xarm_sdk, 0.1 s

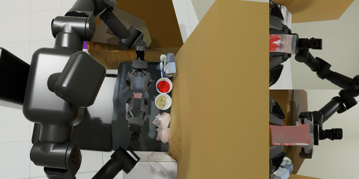R 264 47 299, 0 100 -9, 100 0 -1, 41. L 265 84 338, 1 -100 8, -100 -1 1, 57. Camera 263 -139 1436, -2 20 -98, 100 7 0
right.set_servo_cartesian([263.8, 47.3, 298.7, -174.0, -84.8, 84.2])
right.set_gripper_position(427)
left.set_servo_cartesian([264.8, 84.4, 337.6, 5.1, -85.2, 85.4])
left.set_gripper_position(586)

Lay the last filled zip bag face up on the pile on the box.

right.set_servo_cartesian([263.9, 47.2, 298.6, -174.0, -84.8, 84.2])
right.set_gripper_position(388)
left.set_servo_cartesian([263.9, 57.1, 343.2, 0.0, -84.8, 90.0])
left.set_gripper_position(570)
